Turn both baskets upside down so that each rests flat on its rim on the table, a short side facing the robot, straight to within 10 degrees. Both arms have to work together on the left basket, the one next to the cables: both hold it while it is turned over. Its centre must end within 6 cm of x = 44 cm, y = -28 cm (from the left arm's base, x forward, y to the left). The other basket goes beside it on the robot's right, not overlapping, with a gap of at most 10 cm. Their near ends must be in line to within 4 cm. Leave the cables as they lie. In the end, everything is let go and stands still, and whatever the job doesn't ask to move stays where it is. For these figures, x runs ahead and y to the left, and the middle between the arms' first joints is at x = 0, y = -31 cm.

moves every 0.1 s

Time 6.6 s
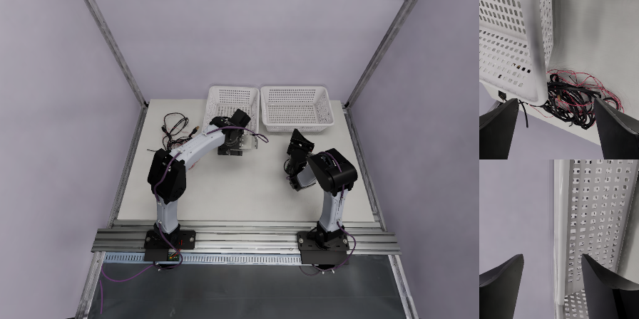C560 R567715408538505592501600494057 L483710391500590543496543410070

R499499497 L504489502503501499500
R499499497 L503490502
R500499497 L502493501
R500500497 L500494501
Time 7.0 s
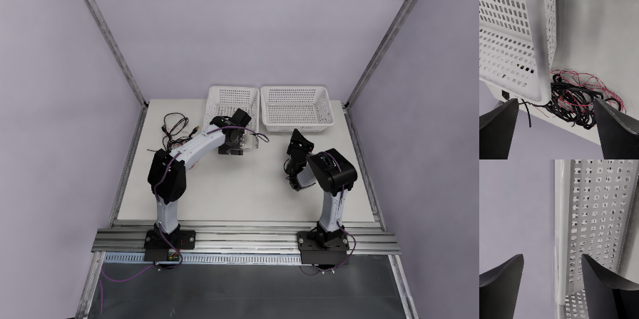C560 R567715408538505592501600495057 L484709392501590544496544410070

R499500497 L500494501
R499499498 L500494501
R499499498 L500494501
R499500498 L500494501
R499499498 L500494501
R500499498 L501494501
R499500498 L501495501
R499499498 L501495500
R499499498 L500496500
R499499498 L500496500
R499500500 L501500502
R499500501 L501503505
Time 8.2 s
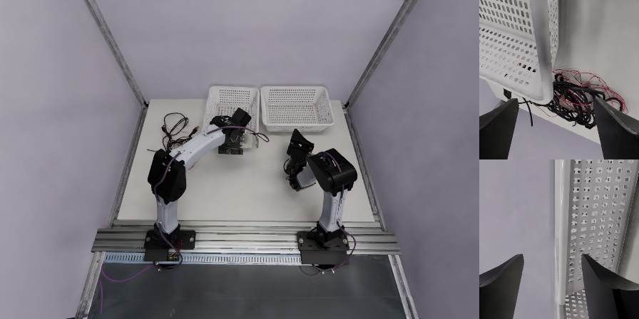C560 R567715408538505592501600495057 L484708392501589545496545411070

R498501506500503500500 L502513512
R497501511500505500500 L503523519
R498500518501506500500 L503535526
R499501523501506500500 L503545530
